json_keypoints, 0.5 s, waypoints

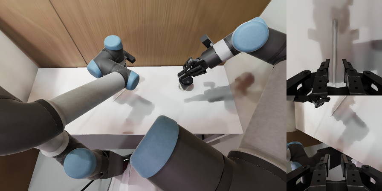R 348 -193 342, -13 70 -71, 12 -70 -71, 20. L 471 110 130, 1 -1 -100, -66 -75 0, 20. Camera -14 -31 869, 45 2 -89, 0 -100 -2
{"right": {"points": [363.5, -276.5, 427.3, 346.0, -179.0, 356.7, 350.9, -207.1, 328.2]}, "left": {"points": [470.5, 110.7, 250.4, 457.8, 94.4, 130.5, 484.6, 124.7, 130.3]}}

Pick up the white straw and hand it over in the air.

{"right": {"points": [363.5, -276.5, 427.2, 346.0, -178.8, 356.7, 350.9, -207.1, 328.0]}, "left": {"points": [476.9, 108.3, 140.3, 463.8, 92.4, 20.4, 490.3, 122.4, 20.2]}}
